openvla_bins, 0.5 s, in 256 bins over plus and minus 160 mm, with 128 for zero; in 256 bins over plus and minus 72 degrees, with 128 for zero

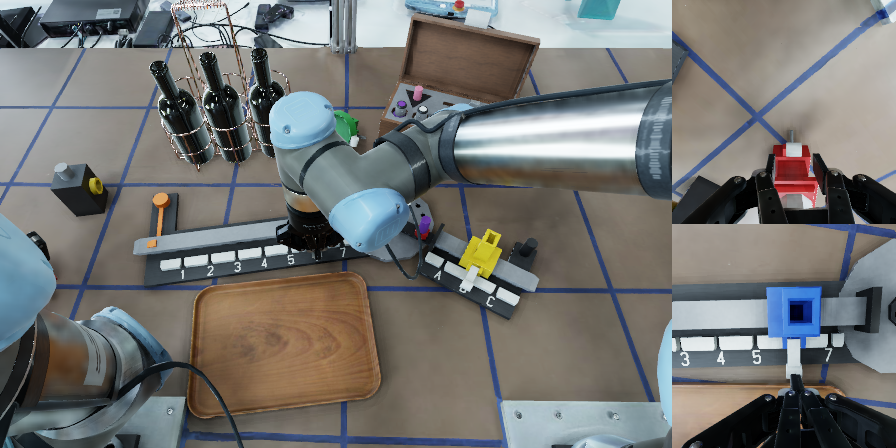R -33 49 731, 2 54 84, 99 -14 7, 0. L -519 96 691, -19 38 91, -65 64 -40, 45. Camera 702, -1 -54 -84

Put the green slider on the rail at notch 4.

137 58 117 128 104 98 153 128 128 128 128 128 128 128
